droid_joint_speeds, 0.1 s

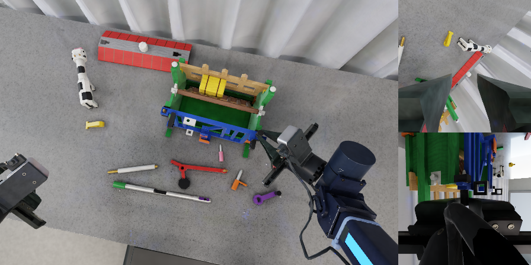R joints -3 120 56 25 -54 -33, 454 -138 181, 50 79 -36, -84 54 0, 13. L joints 11 60 37 -26 0 57, 290 315 258, 64 13 -75, 51 66 55, 33. Camera 311 -16 768, 21 3 -98, 18 -98 1

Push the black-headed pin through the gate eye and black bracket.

[0.00, 0.01, -0.03, 0.06, 0.02, 0.00, 0.65, 0.00, 0.00, 0.00, 0.00, 0.00, 0.00, 0.61]
